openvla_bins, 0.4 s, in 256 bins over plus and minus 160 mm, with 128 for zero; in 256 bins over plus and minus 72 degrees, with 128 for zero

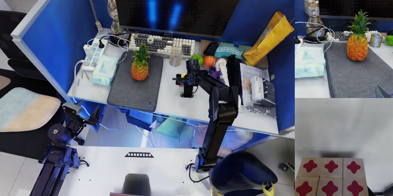R 222 -102 1022, -3 0 100, -100 -8 -3, 57. L -264 30 786, 40 -79 47, 91 32 -26, 88. Camera 893, 1 -47 -88

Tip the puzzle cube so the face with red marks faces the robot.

128 133 136 124 130 125 49 128 128 128 128 128 128 255
